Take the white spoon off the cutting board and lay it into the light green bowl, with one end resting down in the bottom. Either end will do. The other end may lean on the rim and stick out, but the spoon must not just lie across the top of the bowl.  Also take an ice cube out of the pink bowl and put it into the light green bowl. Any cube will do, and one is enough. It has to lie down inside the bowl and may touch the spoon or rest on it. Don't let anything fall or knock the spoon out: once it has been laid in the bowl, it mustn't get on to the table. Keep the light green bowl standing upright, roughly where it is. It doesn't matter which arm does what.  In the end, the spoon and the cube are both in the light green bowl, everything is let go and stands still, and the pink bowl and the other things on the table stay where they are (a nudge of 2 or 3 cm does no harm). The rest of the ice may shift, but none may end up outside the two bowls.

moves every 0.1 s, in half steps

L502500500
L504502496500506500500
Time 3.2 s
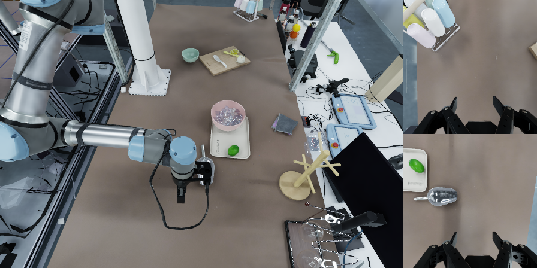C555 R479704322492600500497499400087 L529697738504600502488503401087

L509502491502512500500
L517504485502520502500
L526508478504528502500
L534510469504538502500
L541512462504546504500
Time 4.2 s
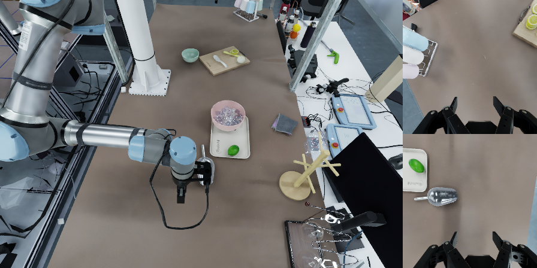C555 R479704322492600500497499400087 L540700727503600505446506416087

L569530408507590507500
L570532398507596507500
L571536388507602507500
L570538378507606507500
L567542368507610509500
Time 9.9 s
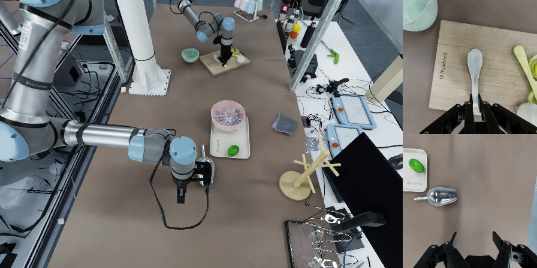C555 R479705322492600500497499400087 L544746578500600500581500559016

L500502502500500500484
L500502502500500500484
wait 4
L498490502
L498478502
L498466502
L498466502
L496460502498504500490
L494460504498508500490
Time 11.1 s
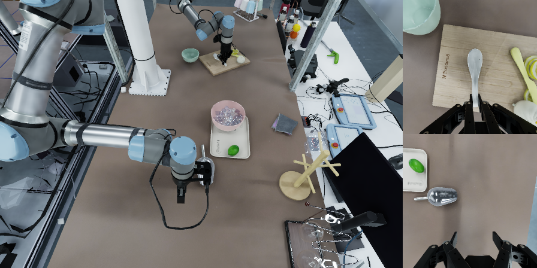C555 R479705322492600500497499400087 L544742579500600500581500559016

L490456505498510500490
L489452507500514500490
L487450507500514500490
L487452507500516500490
L487452507500516500490
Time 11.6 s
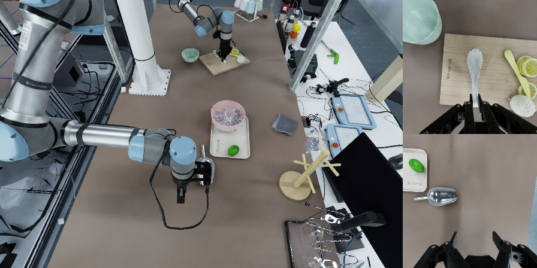C555 R479705322492600500497499400087 L542736579500600500585500553016

L487452507500516500490
L485452507500518500490
L485452507500518500490
L483450507500518500490
L487460507500514500490
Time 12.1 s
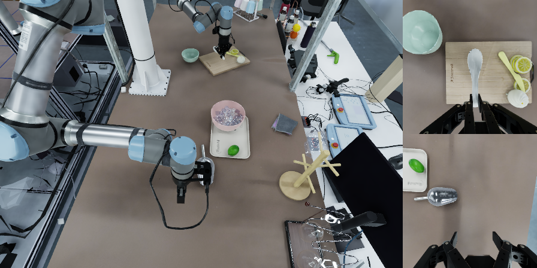C555 R479705322492600500497499400087 L540729580500600500589500545016

L492472505500510500490
L496482504
L498490502
L500494502
L500496502
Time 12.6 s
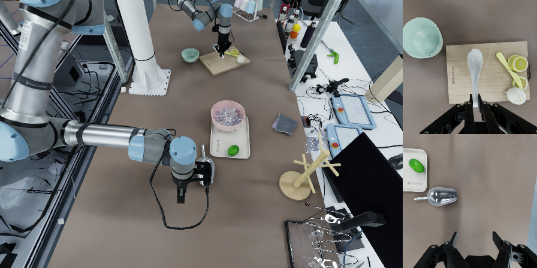C555 R479705322492600500497499400087 L539727580500600501591500542016

L500496502
hold
hold
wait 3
L470510497500508500490
L393528491502528500490
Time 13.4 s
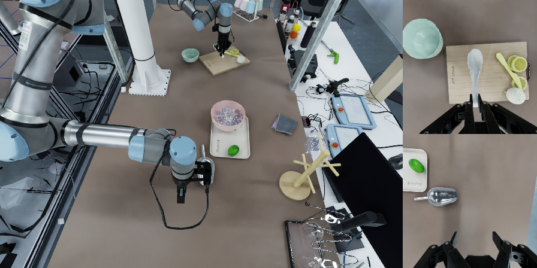C555 R479705322492600500497499400087 L538726581500600500591500541016

L288544488504556500490
L302538488502552500490
L233532496502570500490
L293518499502554500490
L252504509500568500490
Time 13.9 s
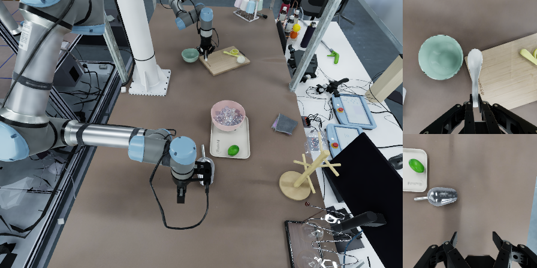C555 R479705322492600500497499400087 L506732580500600502599499513016

L247486517498570500490
L299484515498558502490
L333478516498548502490
L395482511498532500490
L436488507498518500490
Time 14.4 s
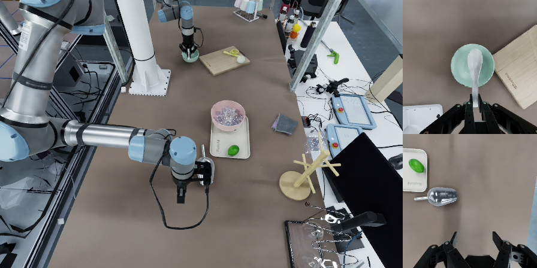C555 R479705322492600500497499400087 L478730582500600501599500486016

L466494503498510500490
L482498502
L492500499
L496500498
hold
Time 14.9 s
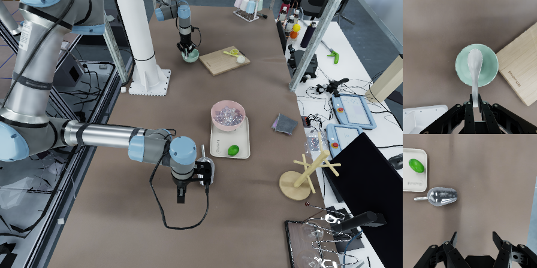C555 R479705322492600500497499400087 L475729582500600500598500483016

hold
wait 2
L502500500494500501490
L502500502488500503490
L502500504474500504490
L504500504464500507490
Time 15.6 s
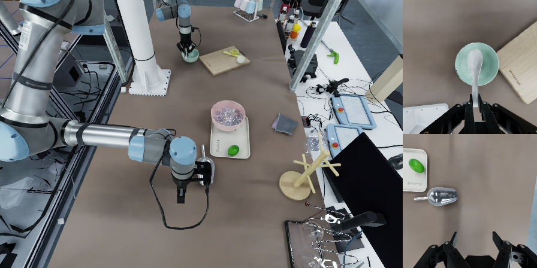C555 R479705322492600500497499400087 L475729582499600495598500482016

L504500506453500508490
L504502506447500510490
L505500508441500511490
L505500508439500511490
L505500510437500511490
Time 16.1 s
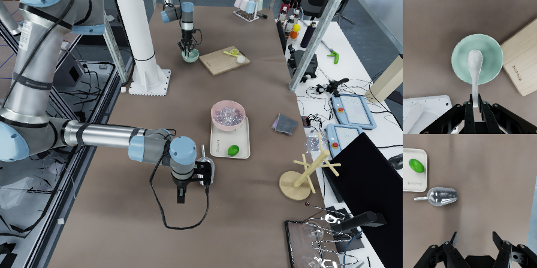C555 R479705322492600500497499400087 L475729582494594467598500482016

L505500510437500511490
L505500510445500511490
L503500510451500510490
L503506512462500507490
L503510512474500504490
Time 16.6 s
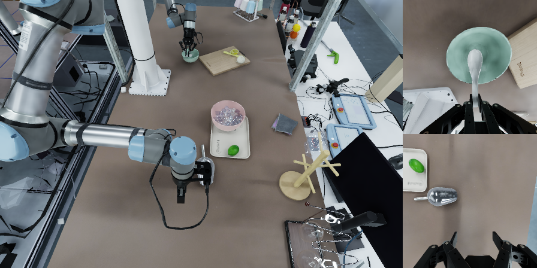C555 R479705322492600500497499400087 L476729582490581442598500482016

L503518512484498503490
L505524510492498503490
L505522508496498502520
L502516506498500500520
L502510502500500500520
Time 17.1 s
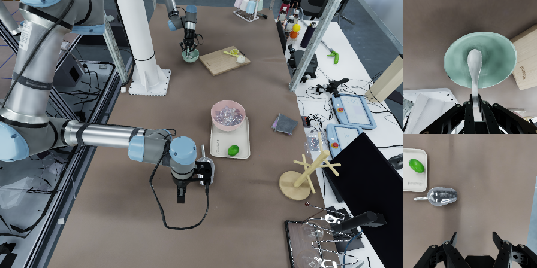C555 R479705322492600500497499400087 L476732583489578438598500482020

L502506502500500500520
L502504502500500500511
hold
hold
hold
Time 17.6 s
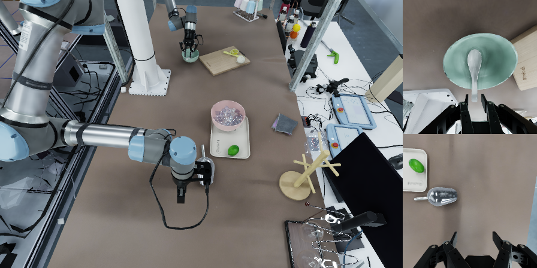C555 R479704322492600500497499400087 L476732584489577438598500482036

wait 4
L501490506
L501480512
L502470518
L502472518
L501474516512500499500
L501476514526500496500
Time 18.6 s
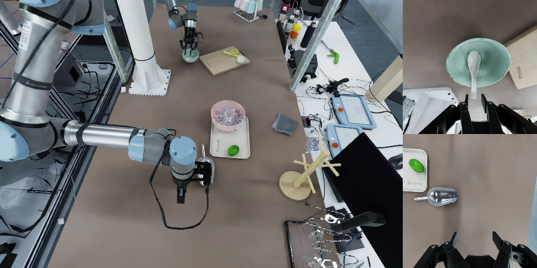C555 R479704322492600500497499400087 L477729586489578439598500482036

L501476512540500493500
L501476512549500492500
L501474512555500489500
L499474512559500489500
L499472510557500489500
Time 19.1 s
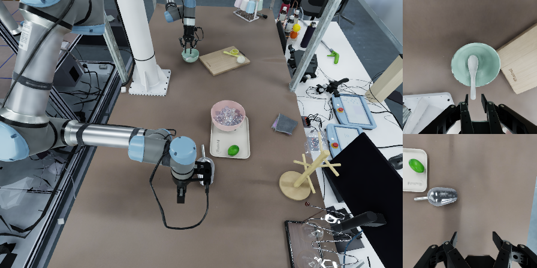C555 R479704322492600500497499400087 L477726587493591460599500483036

L499474508553500492500
L497480508540500493500
L497486506526502496500
L496490504514502497500
L498494502508502499500
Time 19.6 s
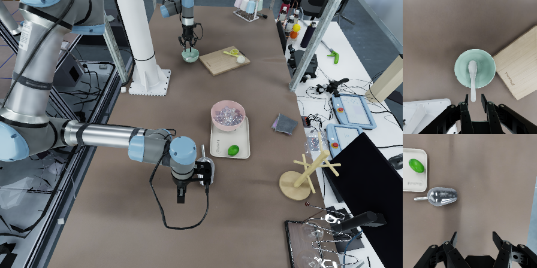C555 R479704322492600500497499400087 L477723588496598479599500483036

L498496500
hold
hold
hold
hold
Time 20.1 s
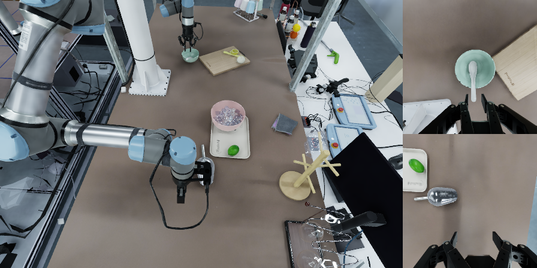C555 R479704322492600500497499400087 L477723588496598480598500482036

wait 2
L517502531502500498500
L552502614510500495500
L591494729519502492500
L584492714519502492500
L591474793526502494500
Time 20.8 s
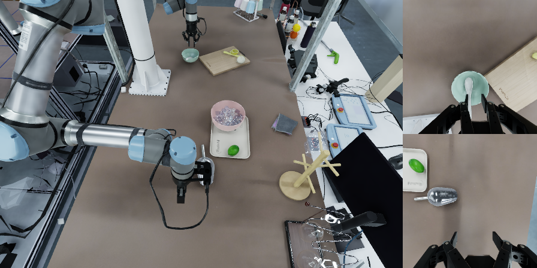C555 R479704322492600500497499400087 L485723608499599486598499481036

L563474728520500496500
L555456778522498496500
L536462710516498499500
L523450731516496499500
L511452698514496501500
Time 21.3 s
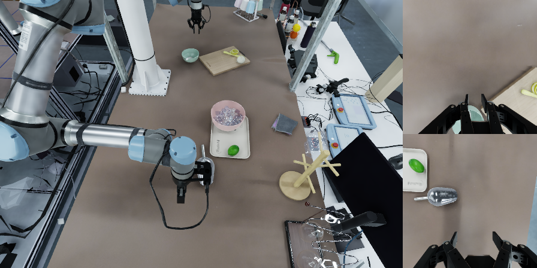C555 R479704322492600500497499400087 L493718644500600496598499482036

L504462648510498501500
L500474596508498499500
L498486552
L498494526
L499496512
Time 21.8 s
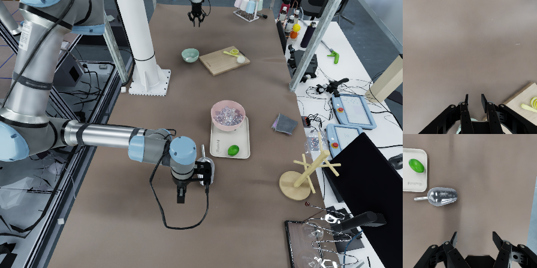C555 R479704322492600500497499400087 L493714659500600500598500482036

L501498506
L502498504
hold
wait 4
R521500512498498500500
R579504554494490501500
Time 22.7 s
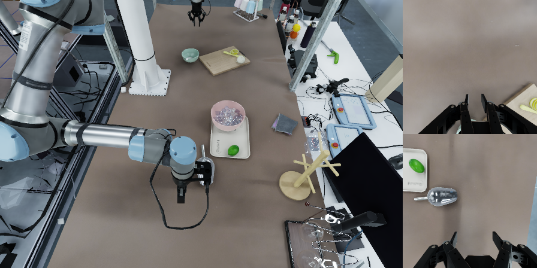C555 R480704322492600499497499400087 L494713659501600500598499483036

R659512623490480499500
R735526721488468497500
R705524700490472497500
R650522660494478499500
R664534735498474496500
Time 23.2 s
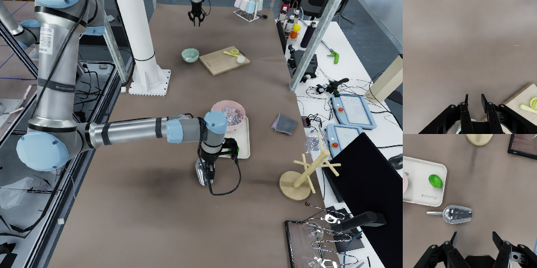C555 R507707346493600493510494401087 L494713659501600500598499483036

R620528687498480496500
R652544804501470494500
R613536749502476496500
R580528694502482496500
R577536775506478496500
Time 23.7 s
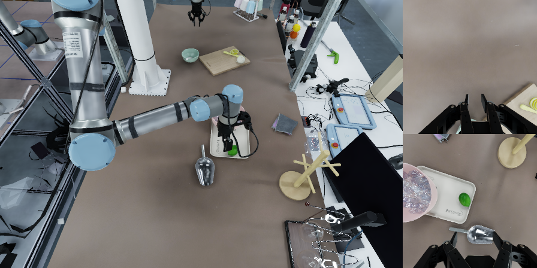C555 R525712381496600493522494403087 L494714659501600500598500483036

R554528716506484496500
R552534809510480495500
R534526744510484495500
R519526777512482495500
R507518706510488497500
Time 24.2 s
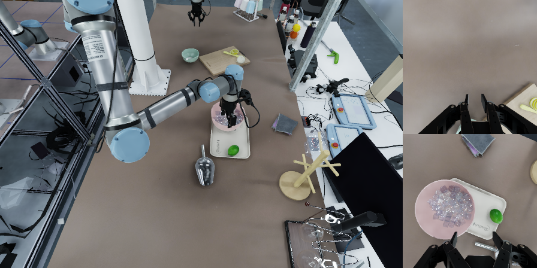C555 R533716420499600497531497405087 L494714659501600500598500483036

R499516681508490497500
R498510621506494499500
R496506577
R498504542
R498502520
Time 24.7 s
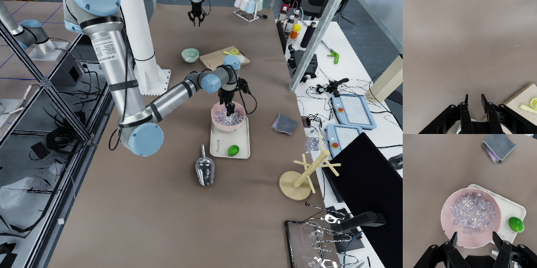C555 R533718438500600500534500406087 L494714659500600500598500483036

R499502510
R500502504
hold
hold
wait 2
R502504502500504500495
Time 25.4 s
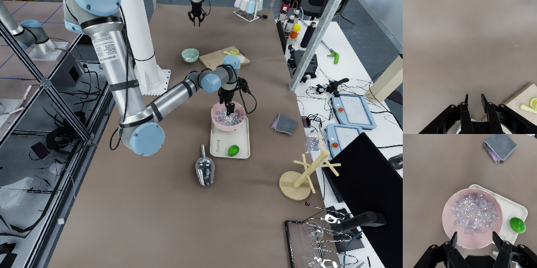C555 R533718439500600500534500406087 L494714659500600500598500483036

R504508504500510500495
R508512505500516500486
R511514509500520500486
R513516509500522498488
R511514509500520498491
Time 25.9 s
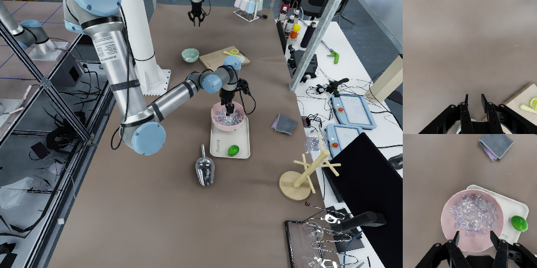C555 R534720439500600500526500403076 L494714659500600500598500483036

R511514507500518498483
R509512507500518500488
R509512507500518500488
R509512507500516500488
R509510507500516500493
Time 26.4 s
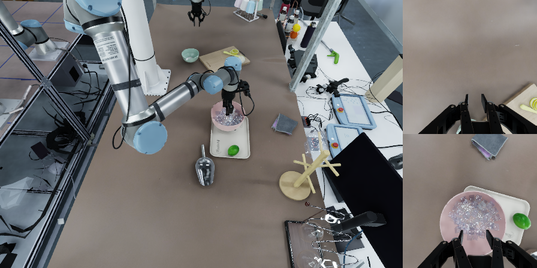C555 R535722440500600500517500401061 L494714659500600500598500483036

R508510505500514500500
R506508505500512500500
R506508505500512500492
R506508505502510500492
R504506506502510500492
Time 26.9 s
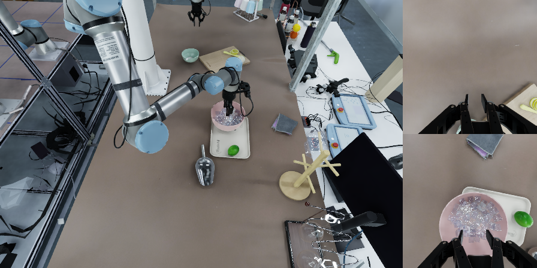C555 R536723441500600500510500401060 L494714659500600500598500483036

R504506504502510500490
R504506506500508500495
R504506504500508500500
R504506506500508500500
R504506504500508500500
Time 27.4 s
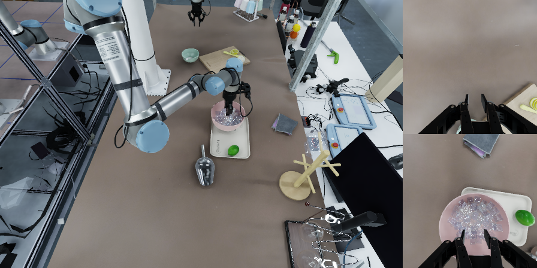C555 R537724442500600500505500400052 L494714659500600500598500483036

R504506504500508500500
R504506504500508500500
R504506504500508500500
R504504504500508500500
R502502504
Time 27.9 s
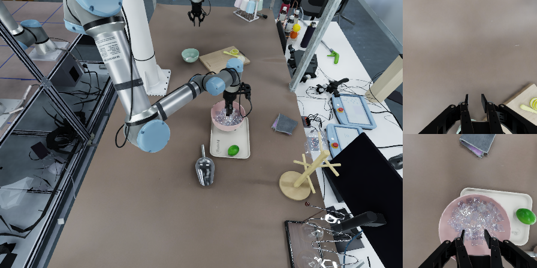C555 R537725442500600500501500400053 L494714659500600500598500483036

hold
hold
hold
hold
hold
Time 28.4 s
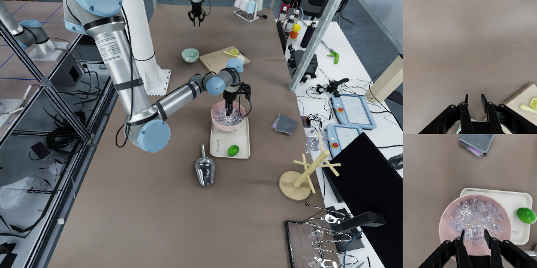C555 R538725442500600500499500400053 L494714659500600500598500483036

R500500500500506500500
R500502500500512500500
R500502500500526500494
R500504498500538500494
R500504498500548500492
R500504498500556500490
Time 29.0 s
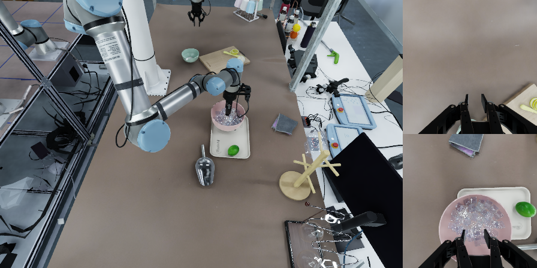C555 R538725442500600500485500401049 L494714659500600500598500483036

R500506498500562500493
R500506498500564500500
R498506498500566500495
R498506498500566500500
R498508496500566500500
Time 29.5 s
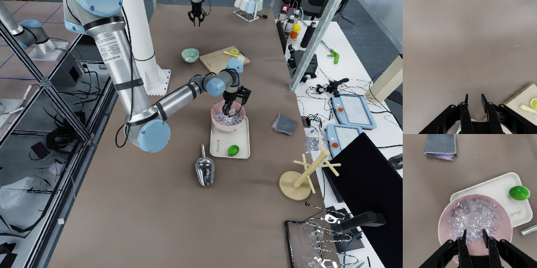C555 R538726443500600500453500412043 L494714659500600500598500483036

R498508496500566500500
R498508496500562500500
R500506496500556500500
R500510496500544500500
R500512498500534500500
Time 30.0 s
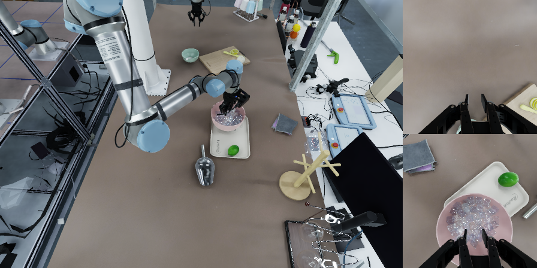C555 R538727442500600500429500430041 L494714659500600500598500483036

R498522498500522500500
R498530498500514500500
R498536496500508500500
R498540496
R498532496498502500460
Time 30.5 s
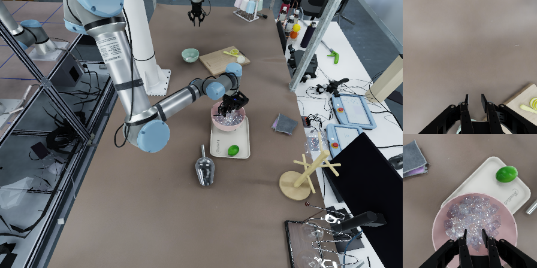C555 R538731442500600500423500436041 L494714659500600500598500483036

R498522498498500500460
R500512498498500500460
R500506498
R500502498500500500466
R500502500500500500480
